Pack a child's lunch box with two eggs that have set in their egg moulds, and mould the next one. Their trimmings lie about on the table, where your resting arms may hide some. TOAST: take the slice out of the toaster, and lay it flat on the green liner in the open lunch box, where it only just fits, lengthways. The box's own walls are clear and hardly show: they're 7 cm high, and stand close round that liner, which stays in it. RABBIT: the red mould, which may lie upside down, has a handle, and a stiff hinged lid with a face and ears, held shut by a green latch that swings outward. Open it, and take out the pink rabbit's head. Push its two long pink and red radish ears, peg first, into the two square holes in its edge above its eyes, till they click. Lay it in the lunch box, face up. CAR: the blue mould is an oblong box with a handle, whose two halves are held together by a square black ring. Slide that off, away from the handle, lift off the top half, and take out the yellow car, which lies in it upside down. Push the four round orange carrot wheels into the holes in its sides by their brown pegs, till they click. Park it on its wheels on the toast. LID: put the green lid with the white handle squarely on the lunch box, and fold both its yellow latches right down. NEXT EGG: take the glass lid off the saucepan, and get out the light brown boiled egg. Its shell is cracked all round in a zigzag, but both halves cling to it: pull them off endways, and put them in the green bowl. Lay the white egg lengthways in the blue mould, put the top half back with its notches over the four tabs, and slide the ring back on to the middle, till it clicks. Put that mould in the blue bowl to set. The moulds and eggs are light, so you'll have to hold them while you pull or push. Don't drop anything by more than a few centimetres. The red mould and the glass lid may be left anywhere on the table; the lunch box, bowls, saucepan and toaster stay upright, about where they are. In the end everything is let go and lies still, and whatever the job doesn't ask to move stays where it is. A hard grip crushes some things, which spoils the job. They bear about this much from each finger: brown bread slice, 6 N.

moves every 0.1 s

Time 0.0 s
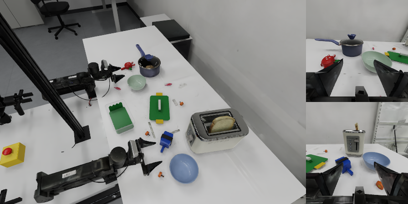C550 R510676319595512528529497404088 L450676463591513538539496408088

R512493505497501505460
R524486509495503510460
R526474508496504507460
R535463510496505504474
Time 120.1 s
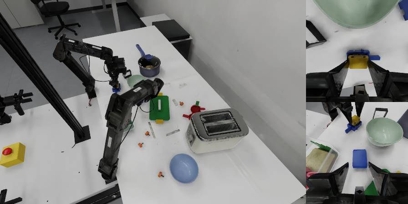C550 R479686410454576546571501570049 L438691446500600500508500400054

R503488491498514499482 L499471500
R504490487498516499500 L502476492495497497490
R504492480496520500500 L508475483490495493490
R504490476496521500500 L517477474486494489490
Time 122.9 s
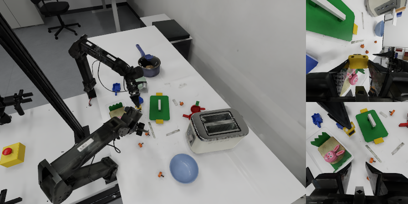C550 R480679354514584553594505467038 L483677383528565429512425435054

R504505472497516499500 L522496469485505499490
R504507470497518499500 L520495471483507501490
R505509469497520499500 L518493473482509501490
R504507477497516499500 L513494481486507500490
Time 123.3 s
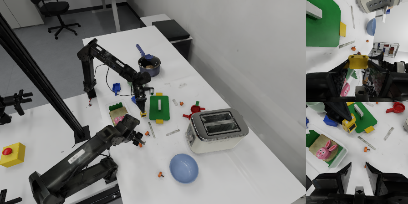C550 R480682343524585547585505448038 L490677373520551417510414450054

R504507481497515499500 L506495491493504499490
R504507482498514498500 L504494497497502499490
R505507481497514498500 L503496498
R505504486498511498500 L501499499
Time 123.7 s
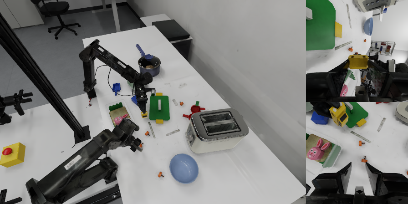C550 R480685338529586541577504437038 L491676372519548415509413452054

R505504489498511498500
R504505491499510498500
R504505491499510498500
R505504492499509498500
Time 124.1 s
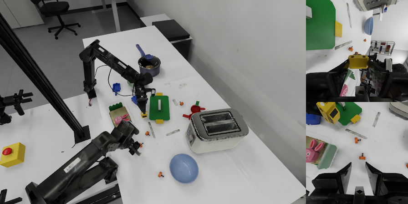C550 R480687335533587537571504429038 L491676371518548414510412453054

R505503492498509498500 L501498499
R505503492498509497500
R505502494499507497500
R505500495499505497500
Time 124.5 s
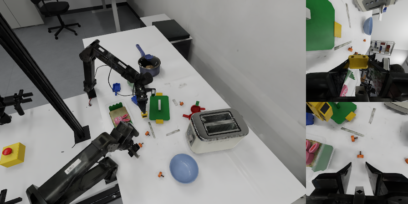C550 R480689334535587534566503425038 L491676371518548414509412453054

R505498497500503497500
R505497498500503497500
R504498498499502498500
R504498498499502498500
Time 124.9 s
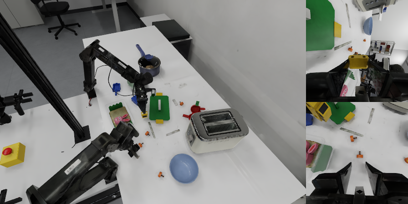C550 R480689333536587533565502424038 L491676371518548414509412453054

R504498498
R503498499
R502498500
R501498501
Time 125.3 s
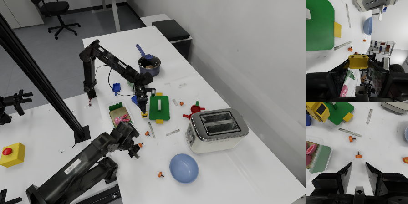C550 R481688333537587532564501423038 L491676371518548414509412453054

hold
hold
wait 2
R504508503501501499500
R507514505
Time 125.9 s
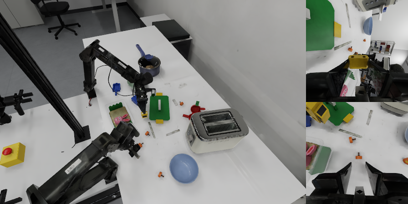C550 R482690333538587532563501423038 L491676371518548414509412453054

R507515505
R506512505
R504511505
R503510504
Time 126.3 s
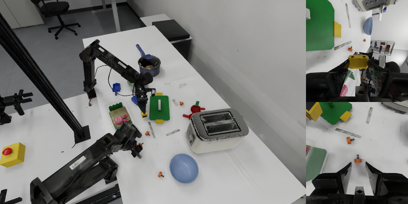C550 R484694335539586532563500422038 L491676371518548414509412453054

R502508504
R502508503
R501508503
R501508504
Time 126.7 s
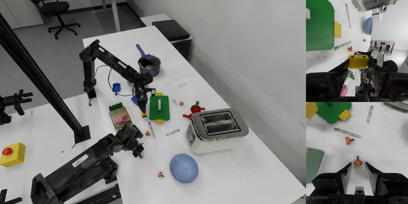C550 R485696336539586532563500422038 L491676371518548414509412453054

R501508504
R500505502
R499503501
R499502501
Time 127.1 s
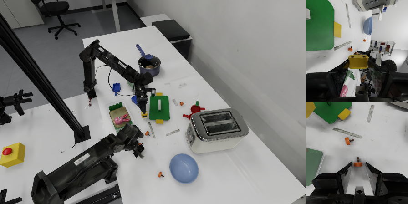C550 R486697336539586532563500422038 L491676371518548414509412453054

R499502501
R498502500
R498502500
R498502500
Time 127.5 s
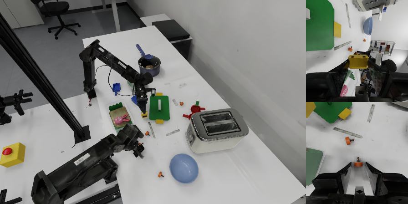C550 R486698336539586532563501422038 L491676371518548414509412453054

hold
hold
hold
hold
R500500500500500500462
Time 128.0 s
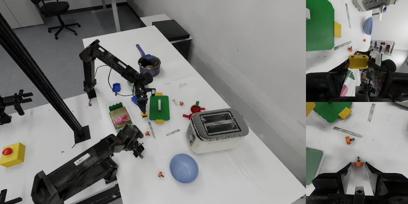C550 R486698336538586532563501423032 L491676371518548414509412453054

R500500500500500500462
R500500500500500500475
R500500500500500500477
R500485500500500500477
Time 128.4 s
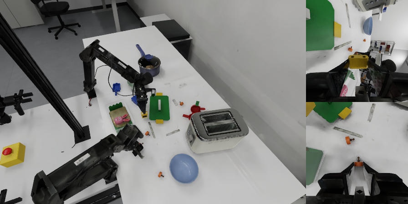C550 R485698336538587532563501423023 L491676371518548414509412453054

R500470500500500500477
R500471500
R497476505504505502490
R494475511507510505490
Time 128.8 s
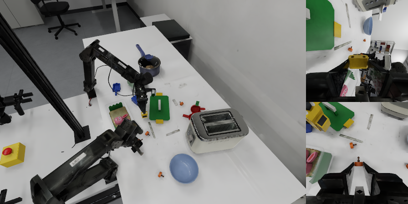C550 R485687339538586535562505422023 L491676371518548414509412453054

R494472521511513506490
R493476526511515506490
R495483521508513505490
R495484523508513504490
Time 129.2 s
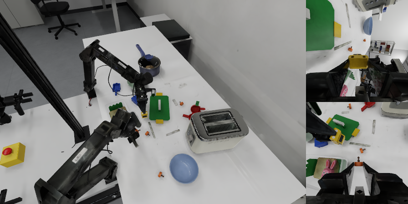C550 R482679348537584541551519416023 L491676371518548414509412453054

R494483527509514504490
R495484528510513504490
R497486528511514504490
R496488527510513504490
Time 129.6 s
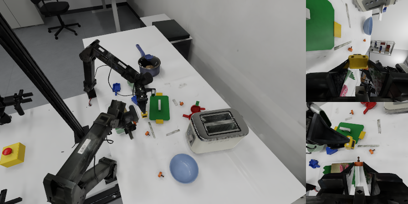C550 R478674359537581545538531413023 L491676371518548414509412453054

R497489525509512503490
R500492515506509501490
R501496511507509501490
R501499511507510502490
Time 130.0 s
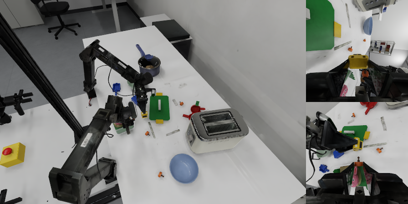C550 R476672365539578549527541413023 L491676371518548414509412453054

R500500512507510502490
R500501510506509502490
R502500506504506501490
R507500503502504499490
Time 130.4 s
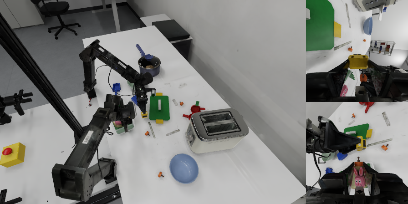C550 R476672369540576552519548414023 L491676371518548414509412453054

R510501501
R511501500
R510501501
R507501501
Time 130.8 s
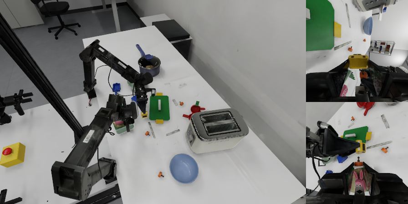C550 R479673369541575551518548414023 L491676371518548414509412453054

R504500500
R502500500
hold
hold
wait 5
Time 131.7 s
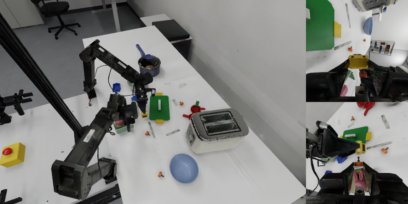C550 R479673369541576551518548414023 L491676371518548414509412453054

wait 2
R504499500500501499490
R506499501500502498490
R507499502501502497490
R507499502501502497490
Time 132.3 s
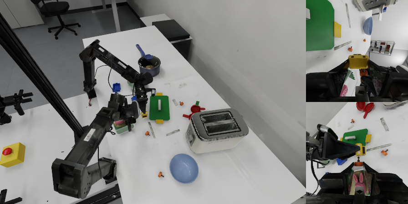C550 R481672370544574550518548414023 L491676371518548414509412453054

R507499502
R507501501
R508501502
R508500502
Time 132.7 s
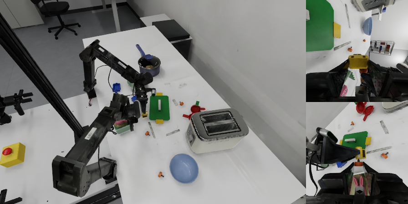C550 R484673370546574550517547414023 L492675371518547414508412453054

R506499502
R506499501
R507500501
R506500502
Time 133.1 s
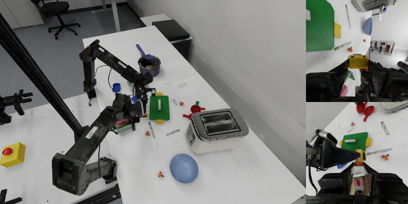C550 R486673371544574550518548414024 L492675371519548414508412453054

R504499501
R502499500 L498500499
R502499499 L498500499
R502499499 L498500499
R502499499 L498500499
R502499499 L498500499
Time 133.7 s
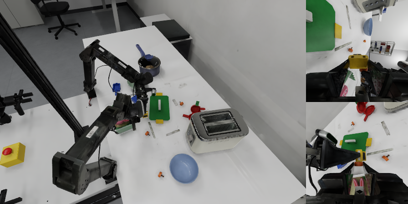C550 R486673371544574550518548414024 L492676372519548414509412453054

R502499499
R502499499
R502499499
R502499499
R502500499
R502499500
R502500500
R502500499
R502499499
R502500500
R502500500
R502499500
R502499499
R502499499
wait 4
R501500500500500499516
R501500500500500499516
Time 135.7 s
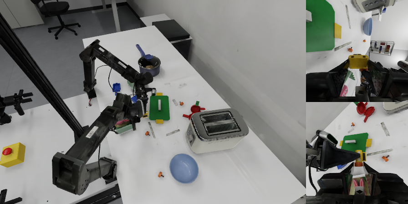C550 R487672371546573549518547414030 L492676372518547414509412453054

R499500500500500500513
R493501503500498503500 L502499500
R491497501501497503500
R488492498501497503500 L502499500
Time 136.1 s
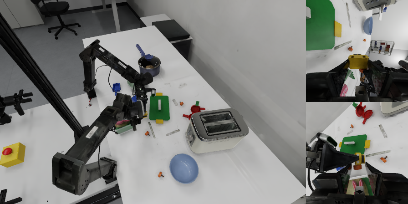C550 R487672370548573548517546413038 L491676371517547414509412454054

R483484491501498503500 L502499501
R480478486500499503500 L504500502
R488492476495505503500 L504500502
R495512469489510504500 L504500503
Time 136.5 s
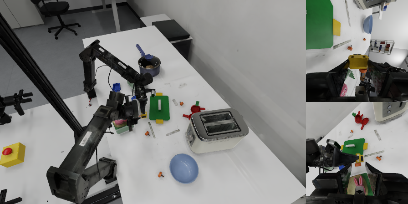C550 R486664363553572544512545412038 L490676371516547413509412454054

R500522464487510505500 L505500503
R502521464489509505500 L504500502
R502521465490508505500 L503499501
R502521466491507505500 L502499500
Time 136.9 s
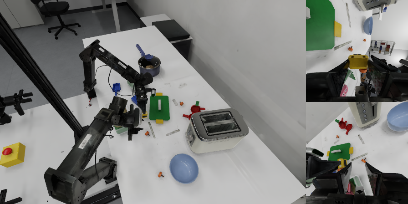C550 R490669352559576527498535406038 L491676371518548414509412453054

R502521466492506506500
R502521465492505506500
R497517479495501506500
R497516480495501505500
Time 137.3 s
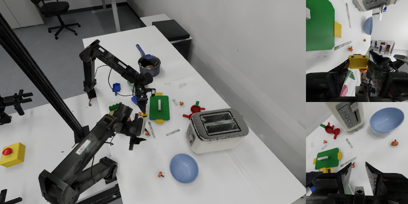C550 R495674338562578513486527405038 L491676371518548414509412453054

R500518475494503505500
R503520468493505505500
R498515481496501506500
R498515482497501505500
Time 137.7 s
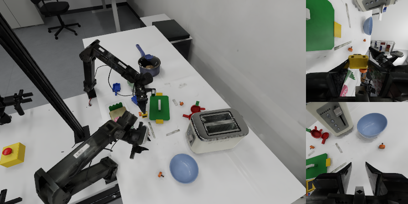C550 R499678327563578501476520405038 L491676371518548414509412453054

R501517478496503505500
R503520472495504506500
R499515485497501505500
R499515487498501505500
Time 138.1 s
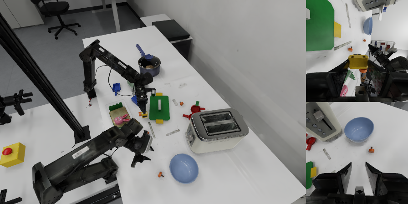C550 R502682316562578489466513407038 L491676371518548414509412453054

R501516485497502505500
R502516483497503505500
R501513488498502504500
R498511495500500504500
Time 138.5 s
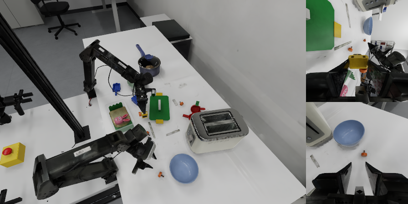C550 R504685308560577478458507409038 L491676371518548414509412453054

R497510497499500504500
R498511498499501504500
R498510498499501504500
R497510499500500504500
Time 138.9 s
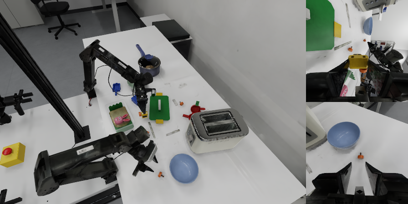C550 R506686304559575471454503411038 L491676371518548414509412453054

R497510500501500504500
R497510500501500505500
R497509501501500505500
R496509502501500504500
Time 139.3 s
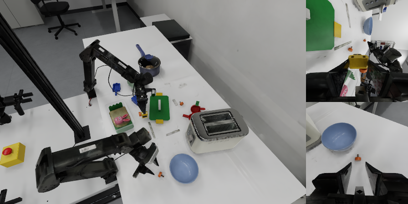C550 R506687302558574466450500414038 L491676371518548414509412453054

R496508505502499504500
R495508506503498504500
R495507507504497504500
R495507508504497504500
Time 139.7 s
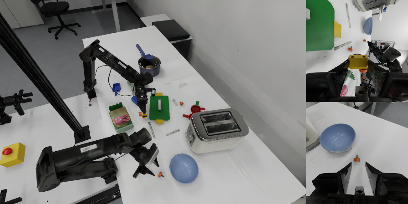C550 R507687301558574465448499414038 L491676371518548414509412453054

R495507508503496504500
R494508508503496505500
R495507507503497504500
R496505505502498503500
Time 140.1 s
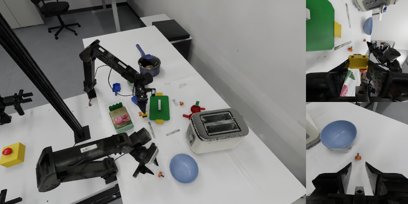C550 R506689302556576468451500413038 L491676371518548414509412453054

R498503503
R499501501
hold
hold
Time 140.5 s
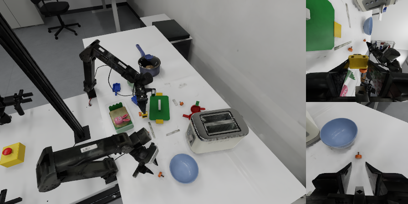C550 R505689303556577469451500413038 L491676371518548414509412453054

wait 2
R505507497
R509513495
R510513496
R510509498
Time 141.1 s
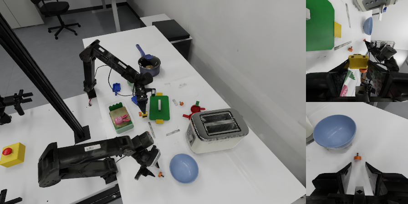C550 R507694301555577468450499413038 L491676371518548414509412453054

R509508498
R508507498
R506505499
R506504499
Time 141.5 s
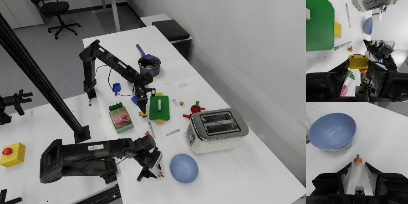C550 R509696300555577468451499413038 L491676371518548414509412453054

R506505498
R506505498
R506505499
R504503500
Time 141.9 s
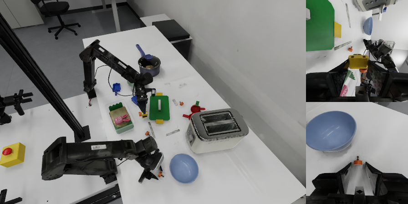C550 R511698299555577468451499413038 L491676371518548414509412453054

R503500501
hold
hold
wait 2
R501499500501500500462
